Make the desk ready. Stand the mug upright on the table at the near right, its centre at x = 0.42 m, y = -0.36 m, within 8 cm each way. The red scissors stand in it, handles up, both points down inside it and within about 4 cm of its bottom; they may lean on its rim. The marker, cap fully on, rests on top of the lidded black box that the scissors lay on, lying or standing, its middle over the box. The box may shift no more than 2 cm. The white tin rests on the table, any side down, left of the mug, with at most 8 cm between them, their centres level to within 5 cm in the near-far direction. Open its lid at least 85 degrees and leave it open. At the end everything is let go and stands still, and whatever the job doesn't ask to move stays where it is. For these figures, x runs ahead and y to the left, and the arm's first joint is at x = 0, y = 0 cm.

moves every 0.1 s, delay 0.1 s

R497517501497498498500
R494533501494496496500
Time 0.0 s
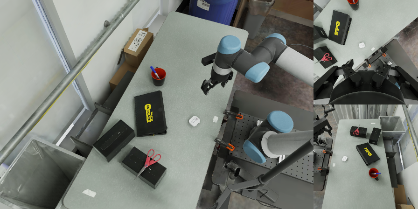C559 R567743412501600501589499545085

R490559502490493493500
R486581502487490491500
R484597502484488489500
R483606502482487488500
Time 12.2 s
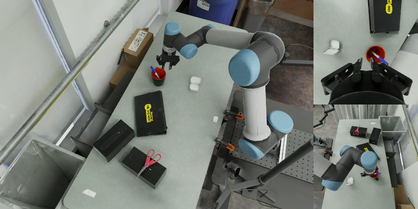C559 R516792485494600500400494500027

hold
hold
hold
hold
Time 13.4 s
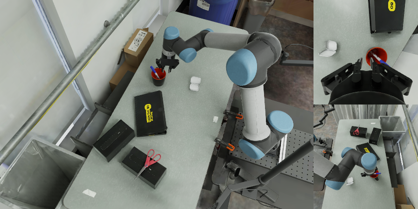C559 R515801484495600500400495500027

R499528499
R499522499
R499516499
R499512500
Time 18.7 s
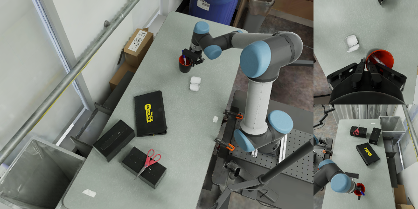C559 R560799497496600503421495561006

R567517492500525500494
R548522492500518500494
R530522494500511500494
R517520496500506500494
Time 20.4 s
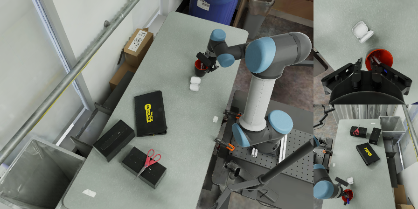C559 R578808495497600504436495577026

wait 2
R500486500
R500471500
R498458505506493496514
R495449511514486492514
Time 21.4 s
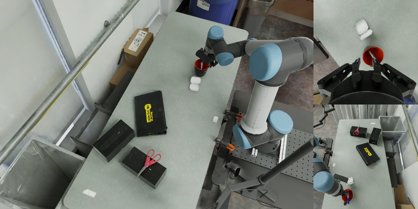C559 R576795498506597522422491561040

R487479524535464478500
R487482523534464478500
R489484520530468481500
R490487517526472483500
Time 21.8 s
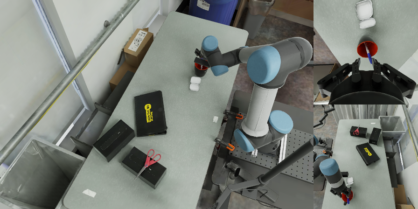C559 R573791504512587548407492536040

R494491511519481488500
R496494507512488492500
R498496504507493495500
R499498502503496498500
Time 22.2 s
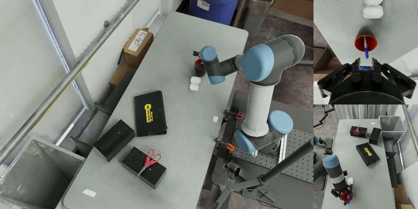C559 R571789507511575565402499517040

hold
hold
hold
hold
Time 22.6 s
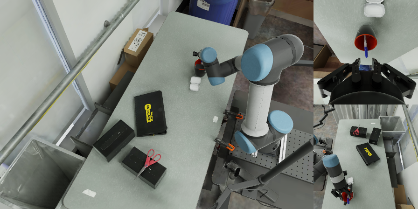C559 R571788507510574566401500515040

hold
hold
R501510505500494500500
R502520510500488500500
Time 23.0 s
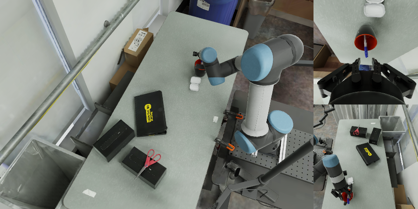C559 R571789507509574566401500515040

R502526515500486500500
R501530518500486500500
R501526517500490500500
R500521515500494500500
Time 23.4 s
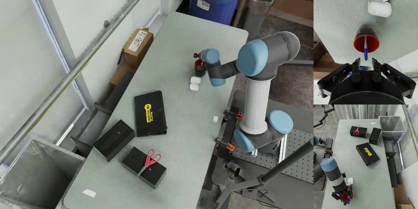C559 R572795511502575567400500503040

R500515512500497500500
R500510510
R500506507
R500504505
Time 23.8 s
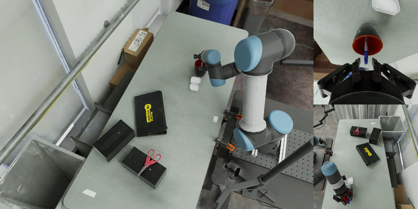C559 R572798513500575566400500501040

R499502504501500500460
R499501503501500500460
R499500502501500500460
R499499502
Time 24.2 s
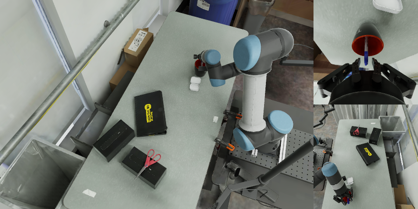C559 R572799514500575567400500501034

R500499501500500500472
R500499501500500500487
R500499501500500500487
R500500500500500500487
R500487505
R500474511
R500451512
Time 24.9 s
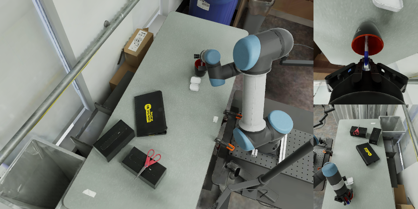C559 R572798515500574567400500501013

R500432511
R500428508
R500430505
R500448502
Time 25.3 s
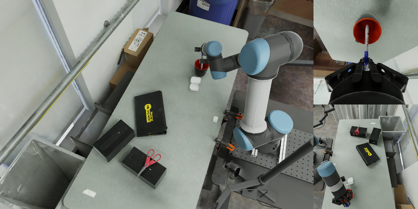C559 R572783518500574567400500501013

R501465501
R501480500
R501489500
R500494500
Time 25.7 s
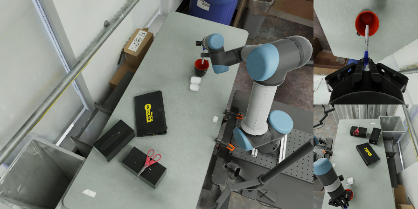C559 R572776518500574567400500501013

R500496500
R500498500
hold
hold
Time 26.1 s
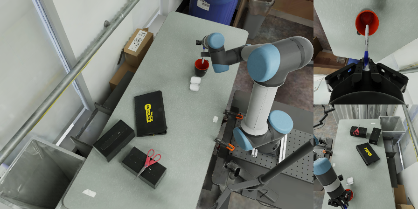C559 R572775518500574567400500501013

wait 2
R488503478496503501490
R476505457493505502490
R463507434489508503490
R454509419486510504490
R449510409485511505490
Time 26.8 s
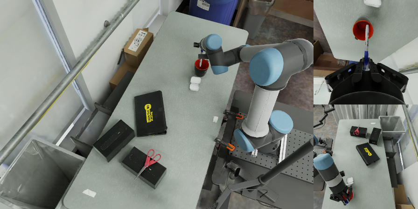C559 R567775510501577563400498504013

R447511404484512505490
R446511402484512505490
R446511401484512505490
R445510401484512505490
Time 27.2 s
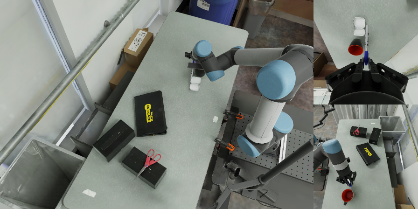C559 R552778485503586551401494515013

R445509401484512505490
R445509401483512505490
R445509401483512506490
R445509401483512506490
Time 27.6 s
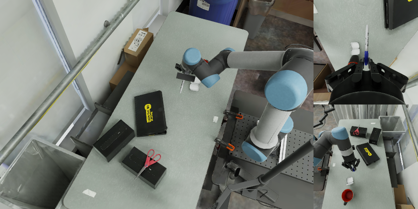C559 R538781462503592538404492526013

R445509401484512506490
R444509400484512505490
R444510400483512505490
R444511400483512505490
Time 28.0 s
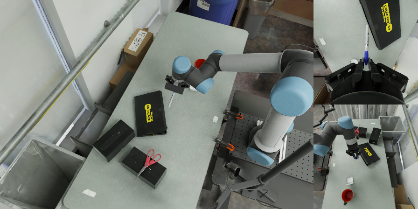C559 R526782442501596527407491535013

R444511400483512505490
R445511400483513505490
R445511400483513505490
R445511400483512504490
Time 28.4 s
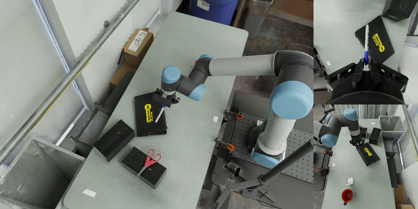C559 R512784419498599513411492545013

R445511400483512504490
R444512400483512504490
R444512400483512505490
R446515402484511504490
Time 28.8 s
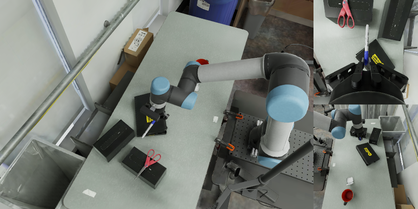C559 R498786396494600500416495555013

R447518404486510504490
R454522417489508503490
R461525429492506502490
R474521450495504501490
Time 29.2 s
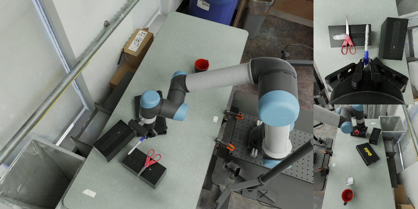C559 R485790374489599489421499562013

R484516468497502500490
R491510482
R496506490
R498504494
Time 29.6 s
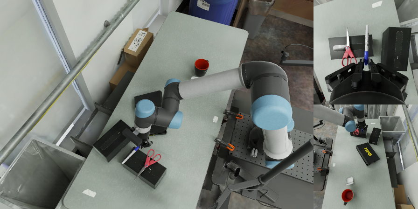C559 R480793365488598486423500564013

R499504496
R500503497
R500502498
hold
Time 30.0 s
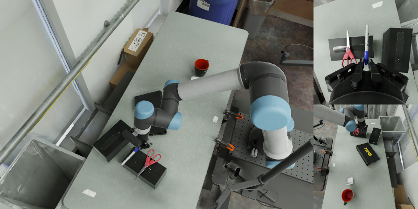C559 R480794364489598486423500564013

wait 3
R499508500
R497517499
R497522498
R497525497
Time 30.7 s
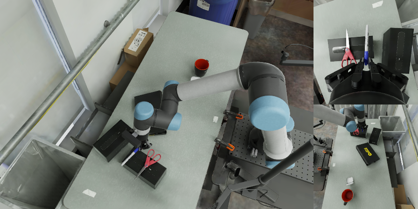C559 R479796364489598486423500564013

R498522497
R499518498
R499514498
R500511499
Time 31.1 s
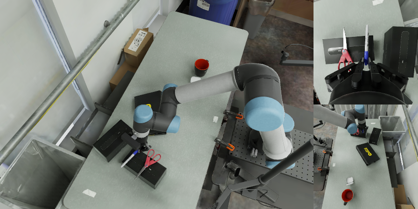C559 R478801363488598486423500564013

R500508499501500500514
R501506500501500500513
R501505500501500500513
R502504500500500500513
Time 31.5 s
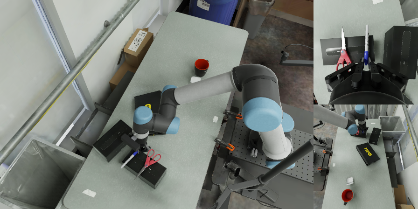C559 R478802363488598486423500564018

R502503500500500500507
R502503500
R502502500
hold
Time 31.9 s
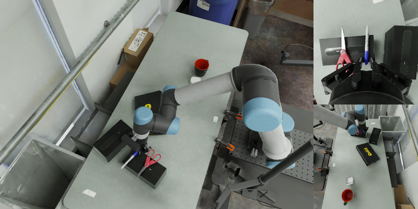C559 R478803363488598486423500564026

hold
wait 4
R499489500
R499478500
R514471498494499504540
